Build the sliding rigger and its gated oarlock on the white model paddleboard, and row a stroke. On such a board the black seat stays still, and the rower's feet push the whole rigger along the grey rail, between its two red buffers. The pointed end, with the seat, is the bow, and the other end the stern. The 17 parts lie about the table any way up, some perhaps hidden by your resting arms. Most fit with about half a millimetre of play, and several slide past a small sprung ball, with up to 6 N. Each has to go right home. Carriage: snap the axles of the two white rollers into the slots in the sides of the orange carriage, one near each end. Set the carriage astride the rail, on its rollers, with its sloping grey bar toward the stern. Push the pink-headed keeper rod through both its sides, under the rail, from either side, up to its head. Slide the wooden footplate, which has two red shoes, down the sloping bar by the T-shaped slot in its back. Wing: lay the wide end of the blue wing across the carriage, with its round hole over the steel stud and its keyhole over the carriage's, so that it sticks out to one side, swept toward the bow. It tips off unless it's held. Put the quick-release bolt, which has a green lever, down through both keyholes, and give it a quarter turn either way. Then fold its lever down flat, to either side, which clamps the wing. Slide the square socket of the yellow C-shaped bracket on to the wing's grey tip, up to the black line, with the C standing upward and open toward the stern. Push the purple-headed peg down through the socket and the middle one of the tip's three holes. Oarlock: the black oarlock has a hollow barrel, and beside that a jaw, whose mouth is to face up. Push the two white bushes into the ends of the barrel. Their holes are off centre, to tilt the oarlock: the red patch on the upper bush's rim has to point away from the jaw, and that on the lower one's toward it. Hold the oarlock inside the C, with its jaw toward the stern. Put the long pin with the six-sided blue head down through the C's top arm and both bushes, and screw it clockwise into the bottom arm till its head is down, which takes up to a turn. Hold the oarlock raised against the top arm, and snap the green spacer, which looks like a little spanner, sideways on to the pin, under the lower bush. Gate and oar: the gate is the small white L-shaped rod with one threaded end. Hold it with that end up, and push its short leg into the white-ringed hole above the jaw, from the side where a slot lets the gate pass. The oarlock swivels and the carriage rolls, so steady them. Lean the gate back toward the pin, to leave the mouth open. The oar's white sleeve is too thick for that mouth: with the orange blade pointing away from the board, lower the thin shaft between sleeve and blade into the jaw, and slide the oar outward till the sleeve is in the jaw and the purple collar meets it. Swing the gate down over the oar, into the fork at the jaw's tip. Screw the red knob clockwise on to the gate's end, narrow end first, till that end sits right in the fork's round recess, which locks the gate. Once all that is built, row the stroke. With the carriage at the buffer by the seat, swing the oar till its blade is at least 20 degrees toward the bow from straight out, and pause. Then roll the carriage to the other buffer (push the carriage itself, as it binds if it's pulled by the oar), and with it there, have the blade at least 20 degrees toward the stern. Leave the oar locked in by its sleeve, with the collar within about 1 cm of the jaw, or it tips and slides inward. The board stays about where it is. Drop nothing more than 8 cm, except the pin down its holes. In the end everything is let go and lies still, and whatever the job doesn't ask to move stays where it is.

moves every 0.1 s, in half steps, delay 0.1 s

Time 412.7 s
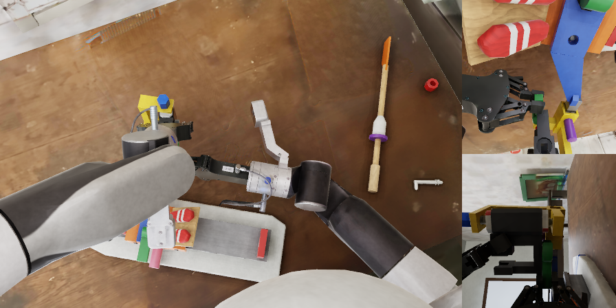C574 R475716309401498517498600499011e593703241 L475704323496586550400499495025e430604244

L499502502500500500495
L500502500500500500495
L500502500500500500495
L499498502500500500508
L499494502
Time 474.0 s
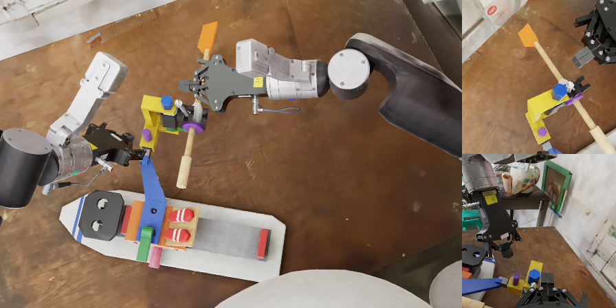C574 R482681331403523505501482598000e616666289 L460700315533584543582496443000e404630218

R494510487482508508500
R496508488487504506500e499520487
R494508487485504505500e497520486
R494508487482508508500
R495506490486506507500
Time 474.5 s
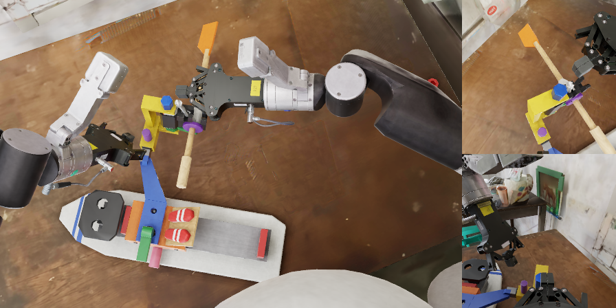C574 R480682329402518509509497600000e616669287 L460700315533584543582496443000e404630218

R497504492493502502500
hold
hold
hold
hold
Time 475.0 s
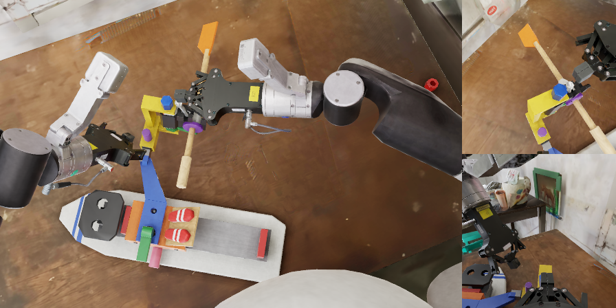C574 R480683328402517510510502599000e615671285 L460700315533584543582496443000e404630218

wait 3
R496506500
R491514501
R488518502499500502500
R488518504
R493518502
R497516501
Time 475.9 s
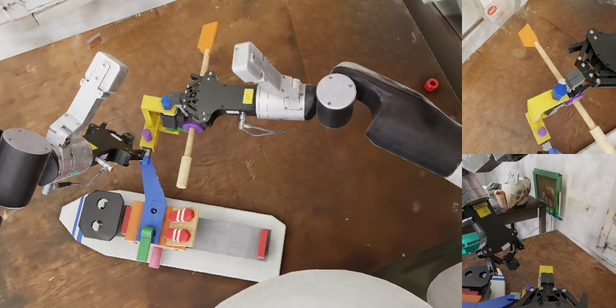C574 R477686328402516510510502599000e614673285 L460700315533584543582496443000e404630218

R500512500
R501508498
R510504497
R520502497
R525502497
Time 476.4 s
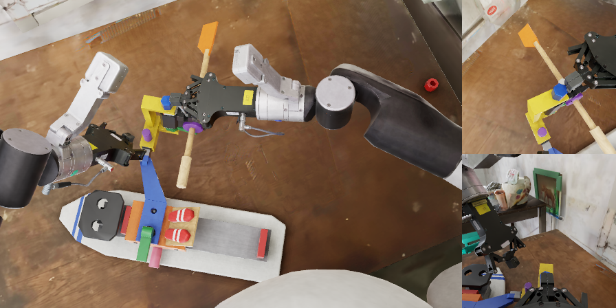C574 R479686328402515510510502599000e614673285 L460700315533584543582496443000e404630218

R525504497
R525508497
R525510497
R523514496
R523516496
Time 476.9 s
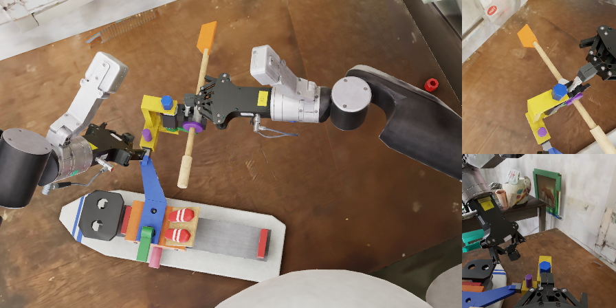C574 R484686328402515510510502599000e619670283 L460700315533584543582496443000e404630218

R523518496
R523522496
R521526495
R519528495
R519532495
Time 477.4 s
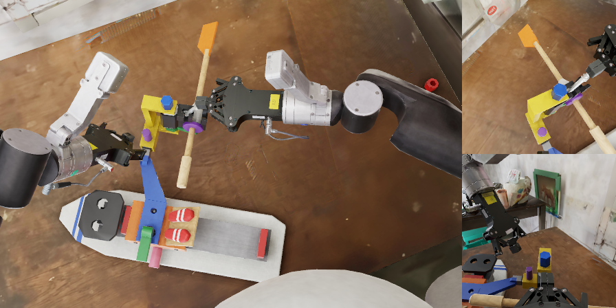C574 R488688327401514510510501599000e622667281 L460700315533584543582496443000e404630218

R519534497
R519538497
R517542496
R514542497498500495500
R512528498
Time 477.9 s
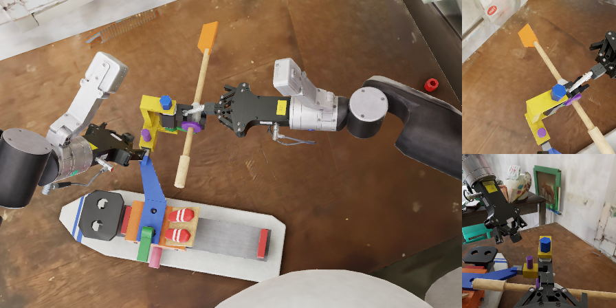C574 R492694327402515510510502599000e624667280 L460700315533584543582496443000e404630218

R507520498
R505520498
R503520497
R503516499e499512491
R503514499
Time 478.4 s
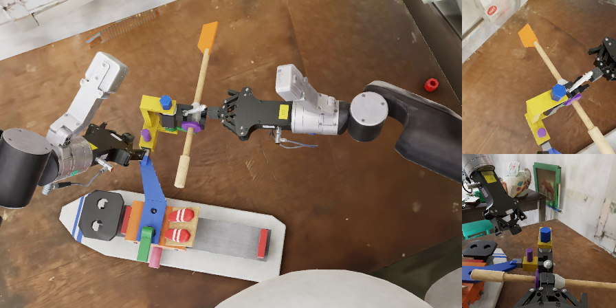C574 R493697326402515510510502599000e623668279 L460700315533584543582496443000e404630218

R502516501
R503514499
R501510498
R501506498
R503506499
